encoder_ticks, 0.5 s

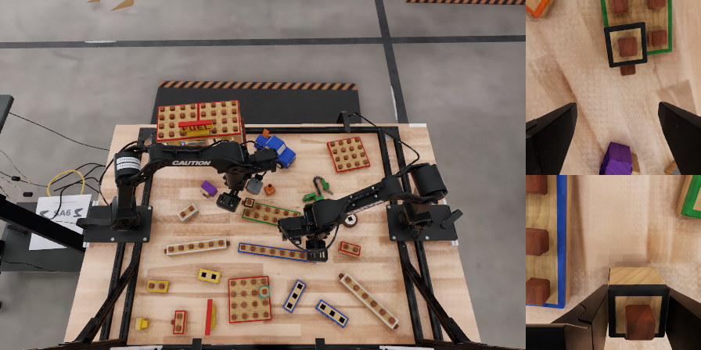R joints 10 108 64 -45 0 10, -51 -144 26, 0 0 -100, 100 -2 0, 31. L joints 14 114 88 -64 1 35, 86 100 88, -2 1 -100, -93 36 2, 55. Camera -296 6 1050, 42 1 -91, 0 -100 -1
2159,3282,2779,1531,2050,2164,31,2202,3349,3045,1321,2064,2449,55

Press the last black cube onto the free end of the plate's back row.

2159,3248,2816,1457,2050,2164,18,2202,3349,3045,1321,2064,2449,56
